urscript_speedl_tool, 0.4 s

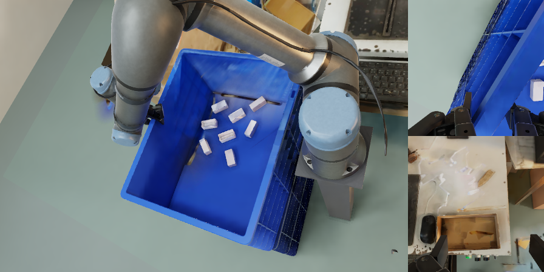R 649 447 472, 15 89 44, 95 0 -31, 87. L -573 928 517, 0 100 -1, 99 0 13, 37. Camera 864, -35 85 40, 92 38 0

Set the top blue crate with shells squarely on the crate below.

speedl(in_tool([0.000, 0.000, 0.000, 0.00, 0.00, 0.00]), a=5) # right
rq_move(0) # right
speedl(in_tool([-0.001, 0.002, -0.001, 0.00, 0.00, -0.04]), a=5) # left
rq_move(254) # left
